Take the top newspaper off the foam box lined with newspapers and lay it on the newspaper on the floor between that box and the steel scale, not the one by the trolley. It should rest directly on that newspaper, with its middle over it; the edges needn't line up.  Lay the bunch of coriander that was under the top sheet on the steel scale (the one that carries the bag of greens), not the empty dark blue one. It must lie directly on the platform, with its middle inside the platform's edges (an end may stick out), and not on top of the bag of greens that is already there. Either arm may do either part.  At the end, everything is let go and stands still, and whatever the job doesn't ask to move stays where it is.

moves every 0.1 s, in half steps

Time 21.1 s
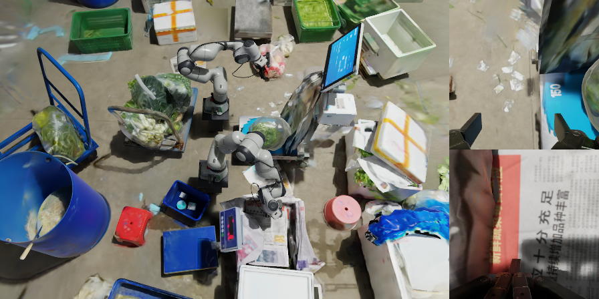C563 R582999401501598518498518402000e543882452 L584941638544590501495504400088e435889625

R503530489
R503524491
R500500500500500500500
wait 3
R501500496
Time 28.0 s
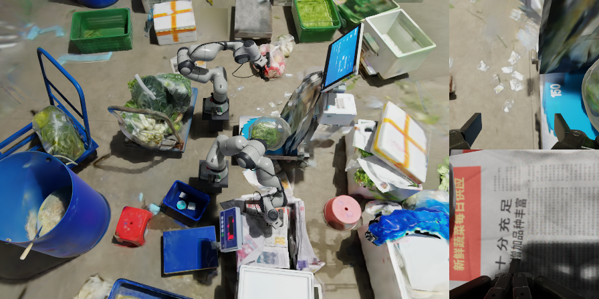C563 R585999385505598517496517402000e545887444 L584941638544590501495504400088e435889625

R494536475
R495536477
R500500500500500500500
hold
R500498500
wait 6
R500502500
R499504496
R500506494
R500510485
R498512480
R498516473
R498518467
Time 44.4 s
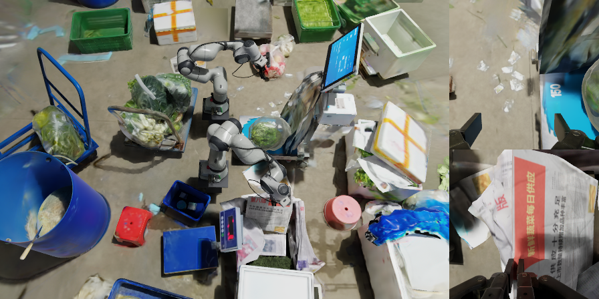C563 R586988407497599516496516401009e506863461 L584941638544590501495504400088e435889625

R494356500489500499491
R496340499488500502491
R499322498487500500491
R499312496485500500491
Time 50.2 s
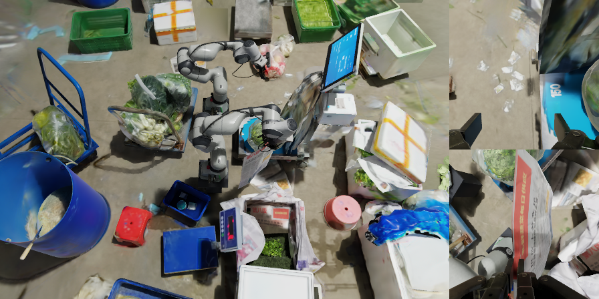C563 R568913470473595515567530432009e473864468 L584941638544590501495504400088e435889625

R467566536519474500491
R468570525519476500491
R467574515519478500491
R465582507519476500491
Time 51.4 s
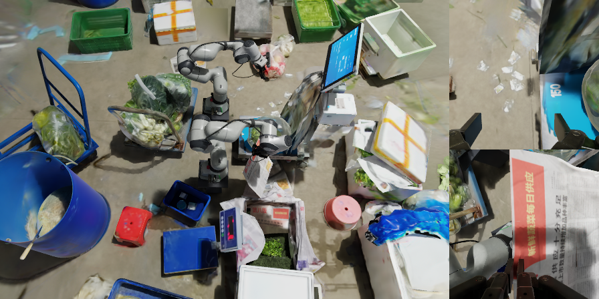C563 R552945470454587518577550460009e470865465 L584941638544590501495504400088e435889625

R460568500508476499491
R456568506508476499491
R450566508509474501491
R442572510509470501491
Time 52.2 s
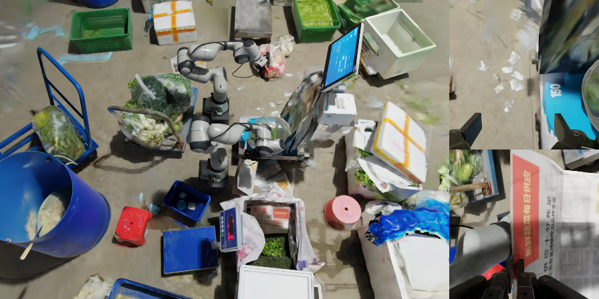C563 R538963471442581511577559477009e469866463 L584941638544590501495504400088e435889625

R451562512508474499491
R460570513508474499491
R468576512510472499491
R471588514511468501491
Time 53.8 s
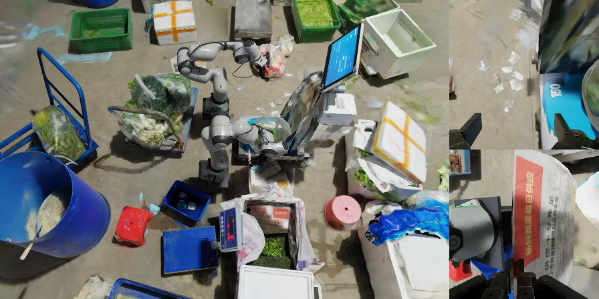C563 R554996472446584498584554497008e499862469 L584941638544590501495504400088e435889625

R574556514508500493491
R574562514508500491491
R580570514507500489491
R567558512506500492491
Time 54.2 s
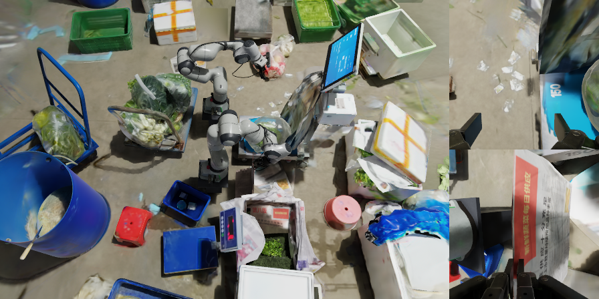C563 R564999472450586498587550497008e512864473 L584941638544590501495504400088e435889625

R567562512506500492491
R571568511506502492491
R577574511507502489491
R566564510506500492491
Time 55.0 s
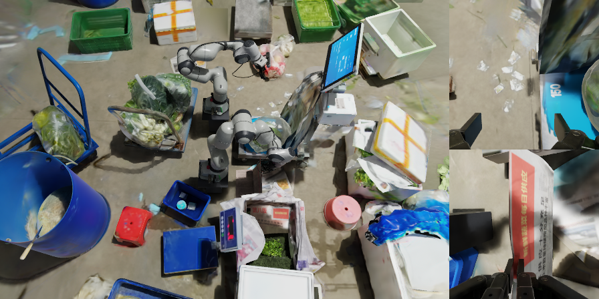C563 R579999473457590498590543498008e533872480 L584941638544590501495504400088e435889625

R561572508505500490491
R563576505505500490491
R567582506505502488491
R558570504505502490491
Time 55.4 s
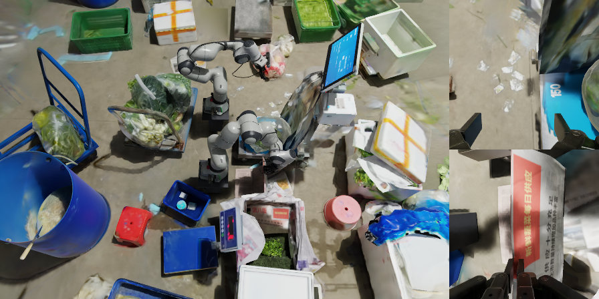C563 R585999473460592498592540498008e542878483 L584941638544590501495504400088e435889625

R560574504505500490491
R562578503505500490491
R568584503505500488491
R559570502505502490491
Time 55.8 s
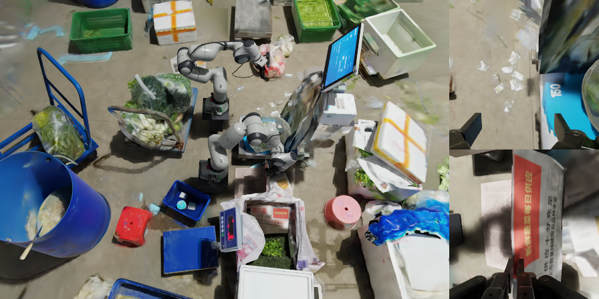C563 R591999473463593498593537498008e551886484 L584941638544590501495504400088e435889625

R566570502505502488491
R574568501505502488491
R585570502506500486491
R572556502505500488491
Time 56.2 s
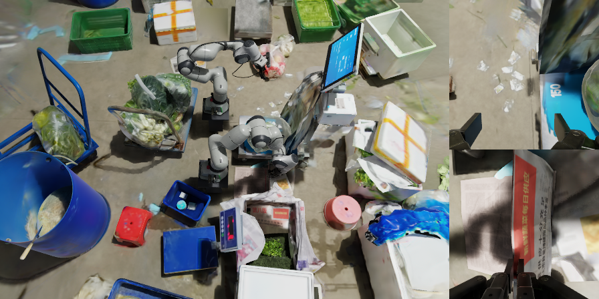C563 R599999473467594498594533498008e558894484 L584941638544590501495504400088e435889625

R582546501505500488491
R595536501504500486491
R609530501503500484491
R597524502504502486491
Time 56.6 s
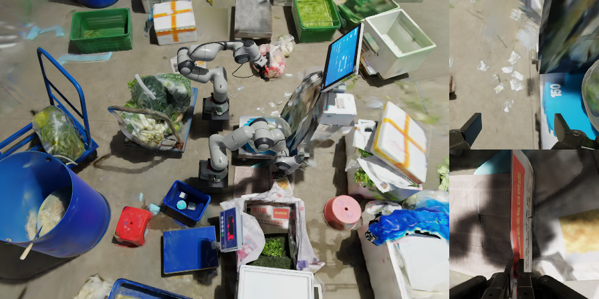C563 R610999472471596498596529498008e562900483 L584941638544590501495504400088e435889625

R596530505504502486491
R594538505505502488491
R601544505504500486491
R586540506503500489491
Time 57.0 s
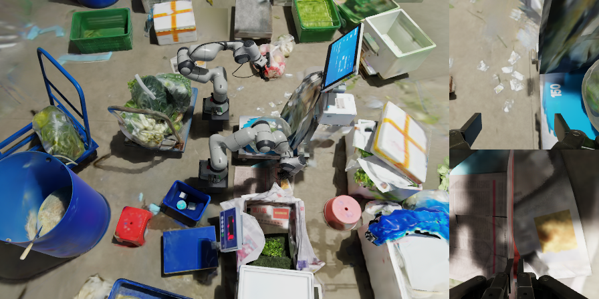C563 R621999472476597499597524498008e565905482 L584941638544590501495504400088e435889625

R583550505503500489491
R583560505502502487491
R587568503503502484491
R577560503502502487491
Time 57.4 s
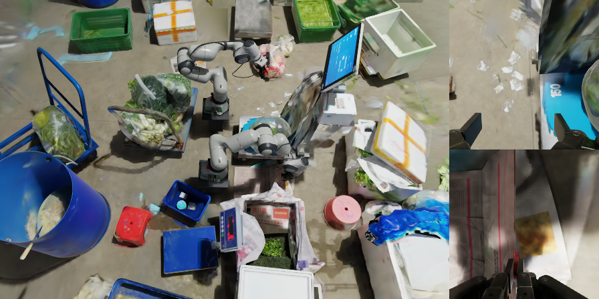C563 R631999472481598499598519499008e570915482 L584941638544590501495504400088e435889625

R576566501501502485491
R578570500503502484491
R580572501503504482491
R572564502503504484491
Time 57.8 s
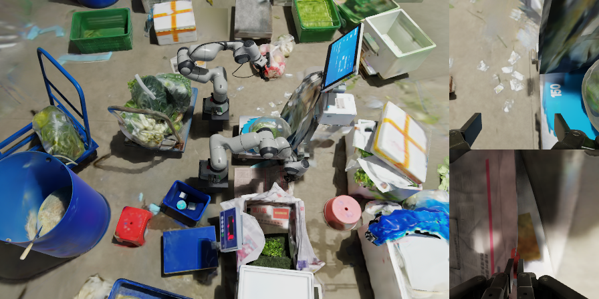C563 R639999472485599499599515500008e573925481 L584941638544590501495504400088e435889625

R565560500501504485491
R557554501501504485491
R551546502502504487491
R545540504502504487491
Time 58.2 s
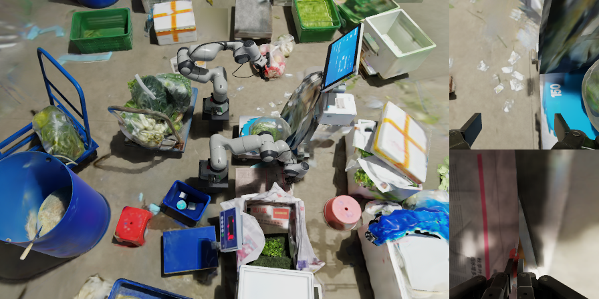C563 R643999472490599499599510500008e574934480 L584941638544590501495504400088e435889625

R541532504501504489491
R539526502501504489491
R537520503501504489491
R537518503501504489491
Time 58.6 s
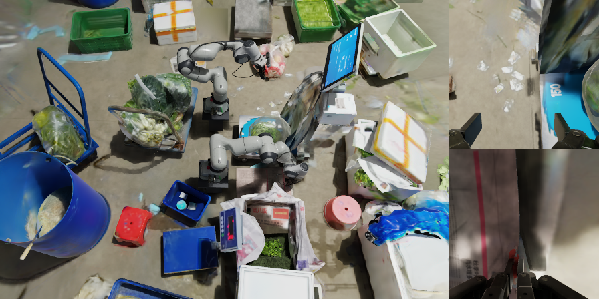C563 R645999472492600499600508500008e575939479 L584941638544590501495504400088e435889625

R534516502501504491491
R532516502501504491491
R530512501501504491491
R528508502501504491491
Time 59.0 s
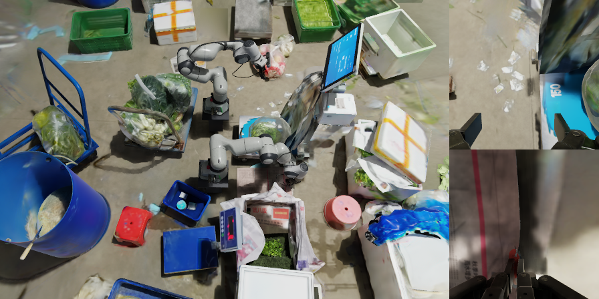C563 R647999472493600499600507500008e575942479 L584941638544590501495504400088e435889625

R526502502501504491491
R524498503502504493491
R524496503500504494491
R521496501500504494491
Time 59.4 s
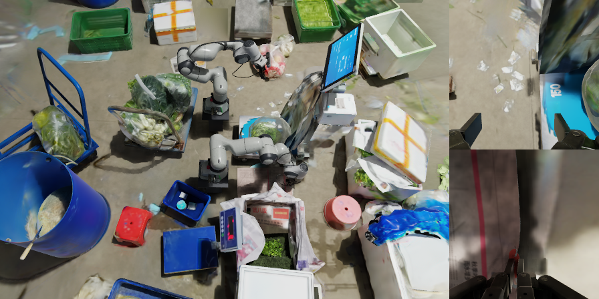C563 R648999472494600499600506500008e575943479 L584941638544590501495504400088e435889625

R520498502501504496491
R511500501
R504502501
hold
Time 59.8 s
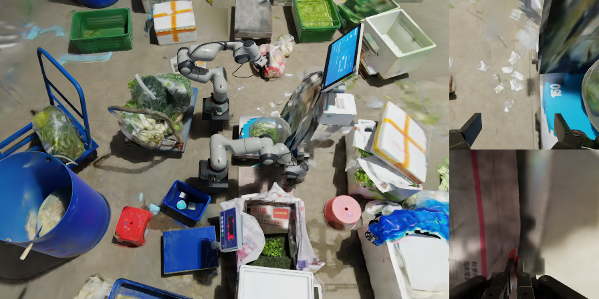C563 R650999472496600500600504498008e575943479 L584941638544590501495504400088e435889625

hold
hold
hold
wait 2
R499498498500500500527
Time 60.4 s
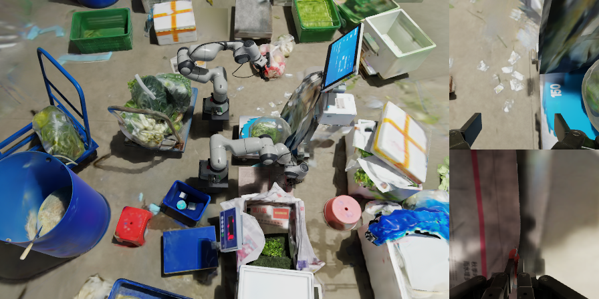C563 R650999473496600500600504498008e575944479 L584941638544590501495504400088e435889625

R500498500500500500527
R499498498500500500527
R499498498500500500517
R499498498500500500505
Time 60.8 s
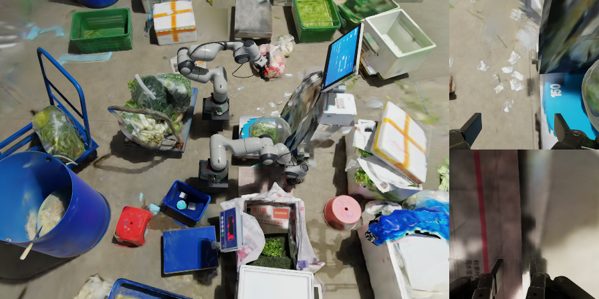C563 R650999473496600500600504498035e575944479 L584941638544590501495504400088e435889625

hold
hold
hold
hold
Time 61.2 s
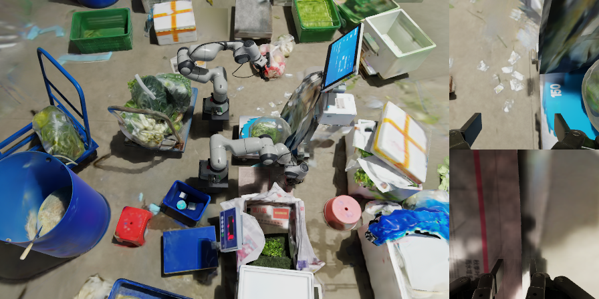C563 R650999472496600500600504498035e575944479 L584941638544590501495504400088e435889625

hold
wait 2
R498470501
R497442499499500498500
R495400497
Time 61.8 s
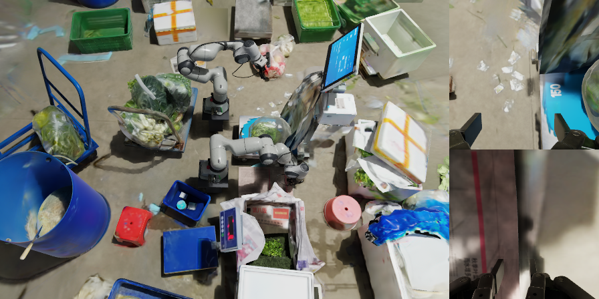C563 R652999472497600500600503498035e575941479 L584941638544590501495504400088e435889625

R486366496499502498500
R475338493498504501507
R465322490498506501507
R455320483496508501510
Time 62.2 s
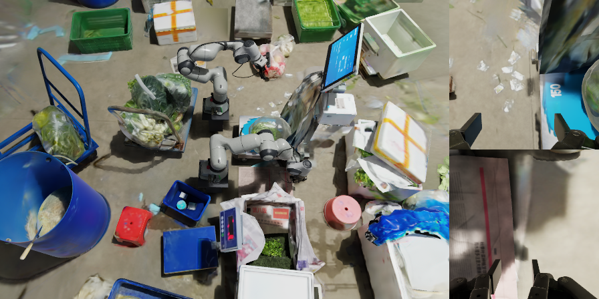C563 R654999470501600500600499495042e573924479 L584941638544590501495504400088e435889625

R446322475497510503500
R438330465496512506507
R436334458496514506505
R436342445494516508509
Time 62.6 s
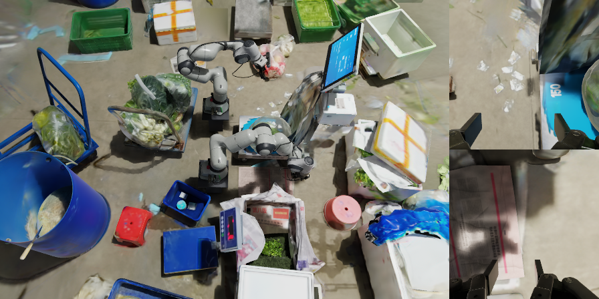C563 R652999465502600500599498488049e565904478 L584941638544590501495504400088e435889625

R436346439492518509505
R436350430492520509509
R437354428490522507500
R436358424490522507508
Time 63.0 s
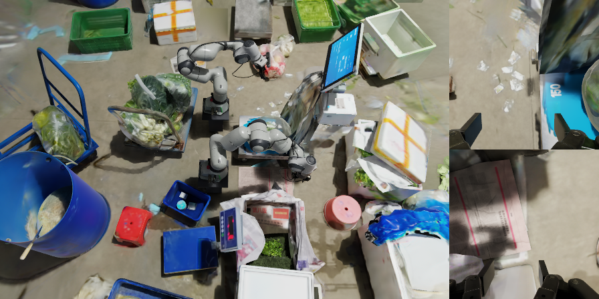C563 R647999454501600498597499476058e555890475 L584941638544590501495504400088e435889625

R435360422490522507505
R433368415490524507509
R431376404490524507505
R427394391490526509508
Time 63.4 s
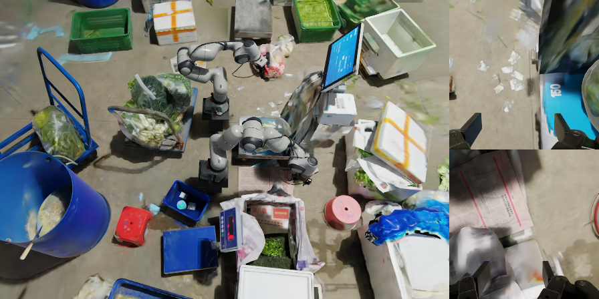C563 R641999440499600495593499464067e545880472 L584941638544590501495504400088e435889625

R424410382492528509500
R420432370493528511505
R418448363493530511500
R416470357492530513500
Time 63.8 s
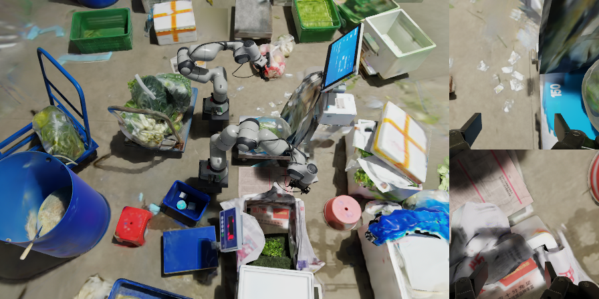C563 R631998420495600494586501449072e539875468 L584941638544590501495504400088e435889625

R418484356492528513500
R422494357492528513500
R426498356494528513500
R429502353492528515500
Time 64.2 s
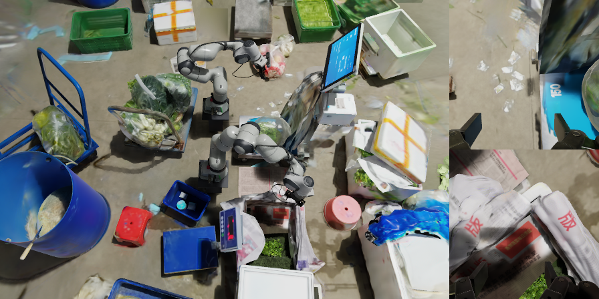C563 R620997400491599494577503437072e538875462 L584941638544590501495504400088e435889625

R434506347492528515500
R438510346492528515505
R442512344494528514505
R443522348494528514506
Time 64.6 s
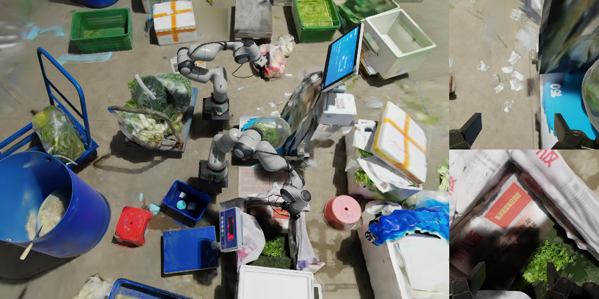C563 R609998377486599493567504426077e540879455 L584941638544590501495504400088e435889625

R443530350494528513500
R447554362490528507500
R450574369487528506500
R454600384484526501500
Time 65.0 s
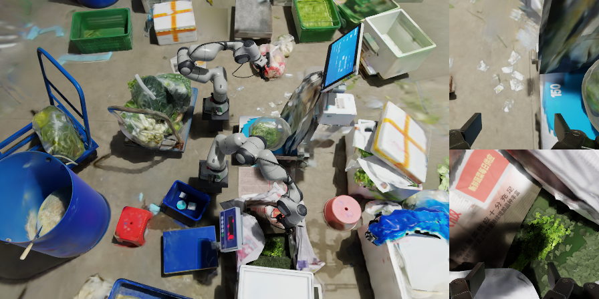C563 R600999359483598491557503418078e544884448 L584941638544590501495504400088e435889625

R461618397480524498500
R469622417477520495500
R473620437477516495500
R481600460482512495500
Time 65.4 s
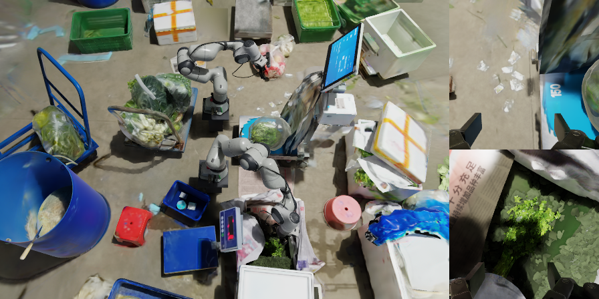C563 R593999344484597482546491412078e550894442 L584941638544590501495504400088e435889625

R486578475486508496500
R494546487492504496500
R500520494
R501506497
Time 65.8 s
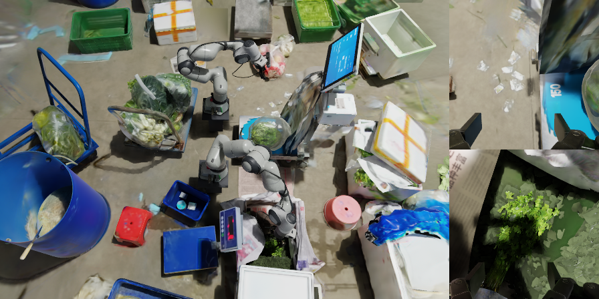C563 R591999342484596478544487411078e553899440 L584941638544590501495504400088e435889625

hold
hold
R503500503
R503500503
R501500504
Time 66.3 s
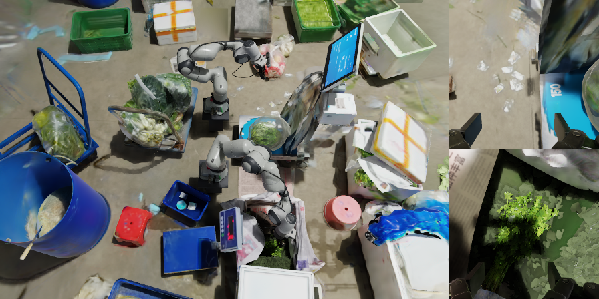C563 R592999342485596477544486411078e553899440 L584941638544590501495504400088e435889625

hold
hold
R501496502
R501496502
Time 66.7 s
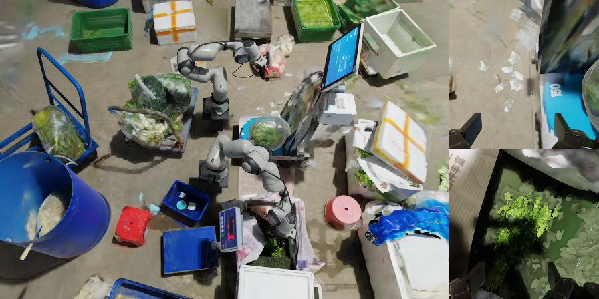C563 R592999342486596478544486411078e553898440 L584941638544590501495504400088e435889625

hold
hold
R497500503
R496500501
R496500501
R496500501
R496500501
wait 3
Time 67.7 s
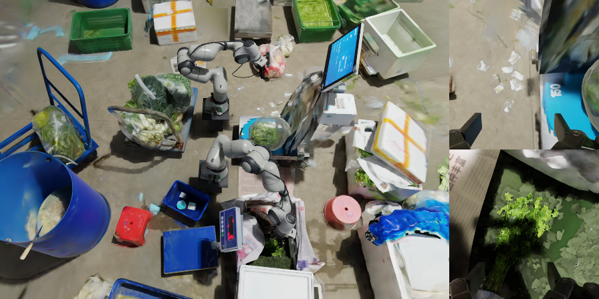C563 R592999342486596478544486411078e553898440 L584941638544590501495504400088e435889625

hold
R494510500499508503500
R489520497499516504500
R482536495499526509500
R478548490497532511500
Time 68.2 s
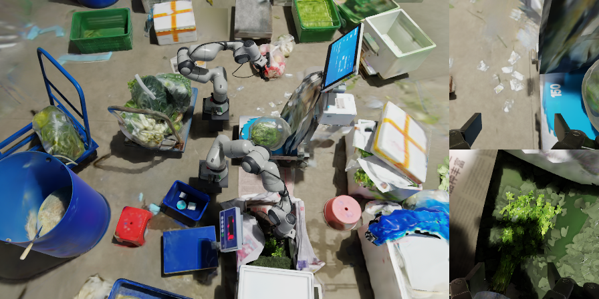C563 R590999344483597480536487408078e553899439 L584941638544590501495504400088e435889625

R476562483497538516500
R477572474495542518500
R479578469493544519500
R483580468492546520500
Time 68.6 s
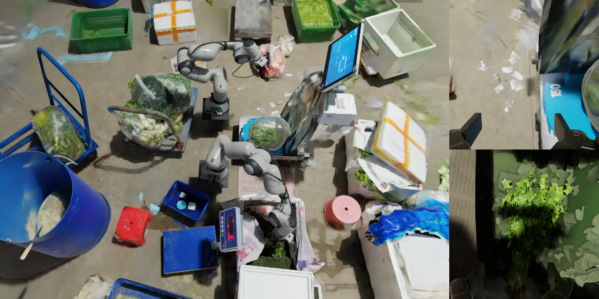C563 R584999344473595485516489402078e556906438 L584941638544590501495504400088e435889625

R483590466493540517500
R481598466494536514500
R488586468497526509500
R488584470497516505500
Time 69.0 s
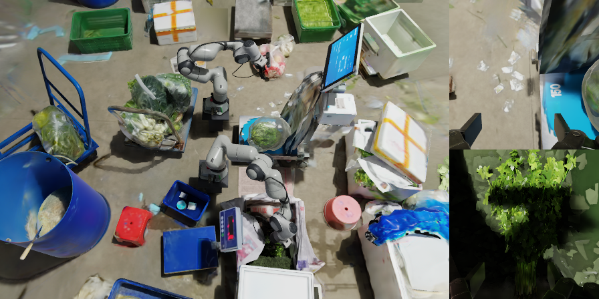C563 R579999342464592488499487401078e560917434 L584941638544590501495504400088e435889625

R491578473499508503500
R493572479
R503558482
R505554484
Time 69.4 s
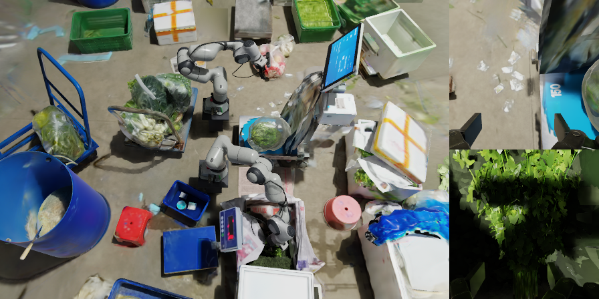C563 R576999340461592490497488401078e561923432 L584941638544590501495504400088e435889625

R509550482
R509548482
R510548484
R510546484
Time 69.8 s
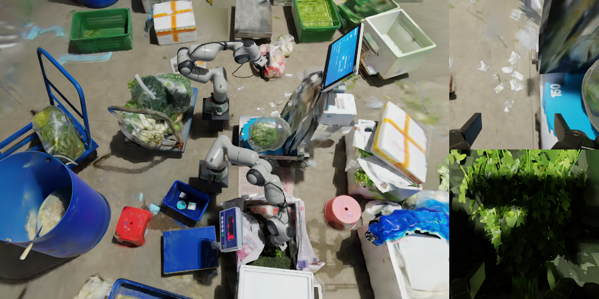C563 R574999340461592490497488401078e560925430 L584941638544590501495504400088e435889625

R510544484
R510542484
R510542484
R512538486
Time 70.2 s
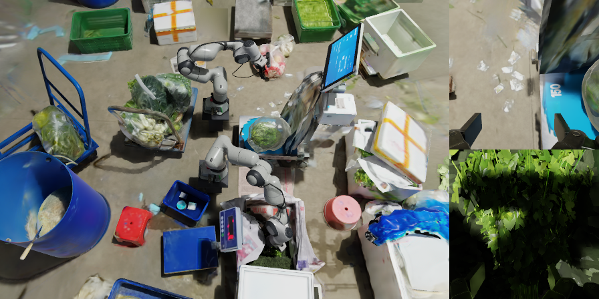C563 R573999339461592490497488401078e560927430 L584941638544590501495504400088e435889625

R514534485
R517530486
R517526486
R517524488
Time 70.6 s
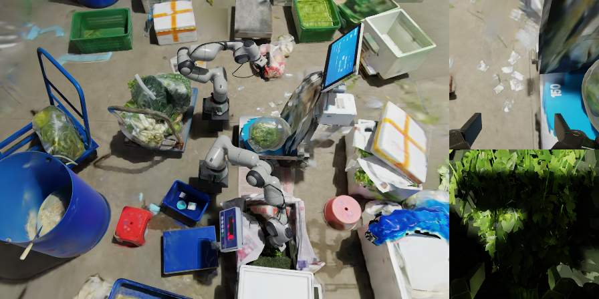C563 R573999339461592490497488401078e560928429 L584941638544590501495504400088e435889625

R515524489
R511522490
R505518490
R501510491
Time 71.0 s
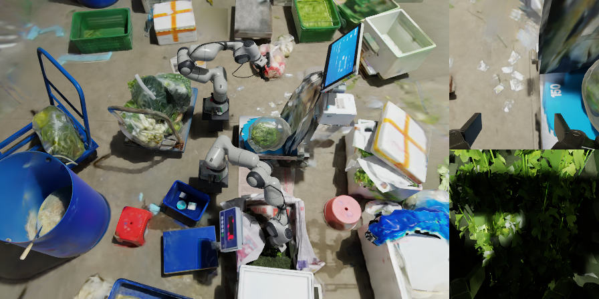C563 R575999338463592489496487401078e561931429 L584941638544590501495504400088e435889625

R498500494
R499494496
R497490499
R499492503
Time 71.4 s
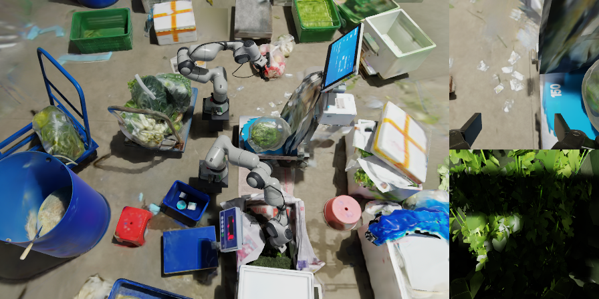C563 R575999337463592489496486401078e561933428 L584941638544590501495504400088e435889625

R497494505
R498494507
R498494507
R498494507
R498494507
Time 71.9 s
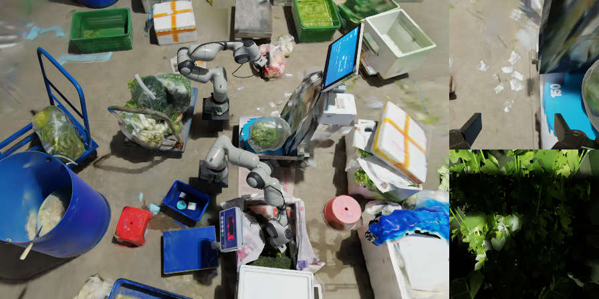C563 R575999337463592488497486401078e561933428 L584941638544590501495504400088e435889625

R498494507
R498496507
R496496508
R496498508
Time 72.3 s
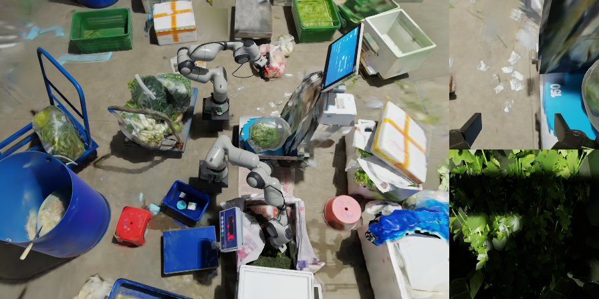C563 R576999337463592488497486401078e561932429 L584941638544590501495504400088e435889625

R496498506
R497498503
hold
hold
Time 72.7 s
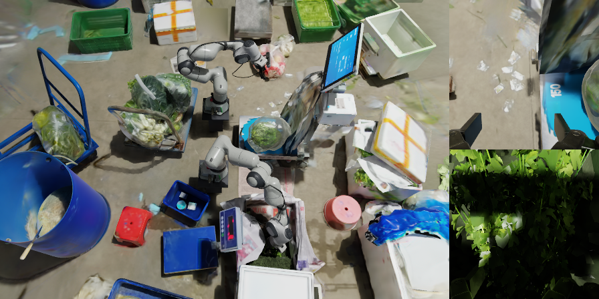C563 R575999338463592489497487401078e561932429 L584941638544590501495504400088e435889625

hold
hold
R500500500500500500460
R500500500498500501460
R500500500498500501460
